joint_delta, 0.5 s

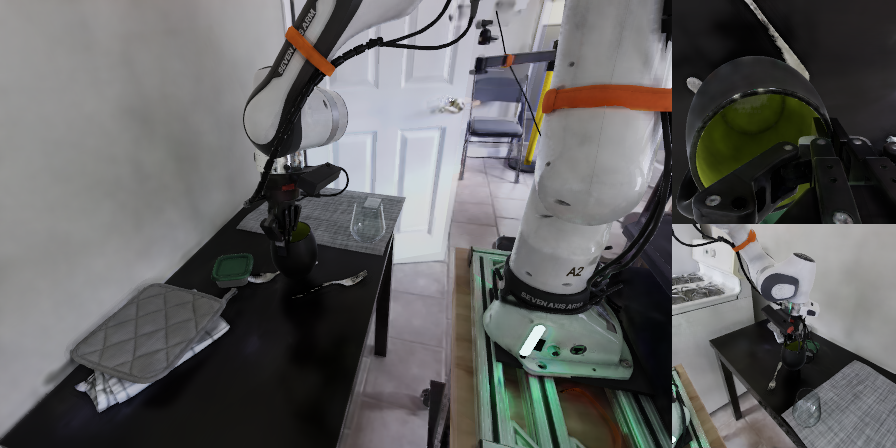R joints -15 6 11 -141 16 145 -16, 476 -10 116, 0 19 -98, 4 98 19, 7. Camera 182 496 534, 28 -80 -53, -95 -30 -4

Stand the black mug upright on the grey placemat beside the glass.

R443501451539499445387493
